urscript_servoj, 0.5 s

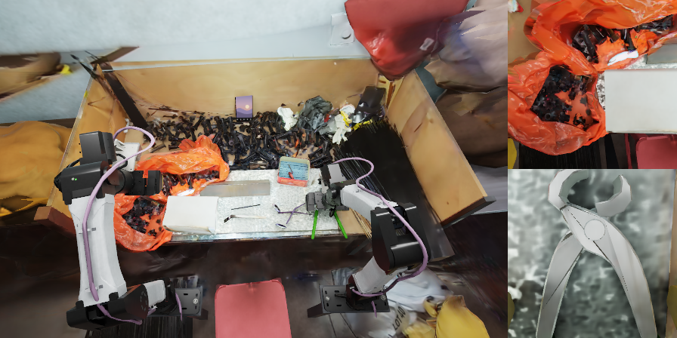R joints 11 98 51 -30 2 9, 320 -243 15, 24 0 -97, 1 -100 0, 91. L joints 12 76 98 -84 5 12, 269 338 310, 46 1 -89, -1 -100 -2, 94. Camera -88 29 972, 51 -1 -86, -2 -100 0
servoj([0.1866, 1.7023, 0.8987, -0.5249, 0.0436, 0.1652]) # right
rq_move(8) # right
servoj([0.2104, 1.3336, 1.7077, -1.4712, 0.0857, 0.2047]) # left
rq_move(0) # left

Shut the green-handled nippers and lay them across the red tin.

servoj([0.1834, 1.7064, 0.9038, -0.5269, 0.0361, 0.1623]) # right
rq_move(115) # right
